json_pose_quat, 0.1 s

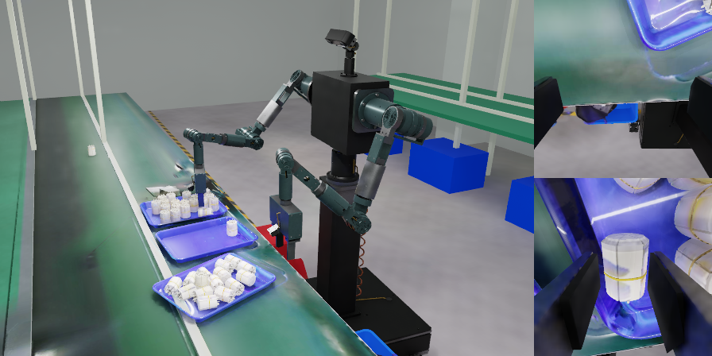R 550 -221 76, 0 -1 -100, -18 -98 1, 29. L 427 419 153, -1 -1 -100, 2 -100 1, 80. Camera 950 1675 884, -32 -88 -34, -94 35 0
{"right": {"position": [0.550, -0.221, 0.076], "rotation": [0.004, 0.996, -0.092, 0.000], "gripper": 0.029}, "left": {"position": [0.427, 0.419, 0.153], "rotation": [0.005, 1.000, 0.009, -0.004], "gripper": 0.080}}

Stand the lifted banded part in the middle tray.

{"right": {"position": [0.549, -0.221, 0.073], "rotation": [0.004, 0.996, -0.091, 0.000], "gripper": 0.057}}
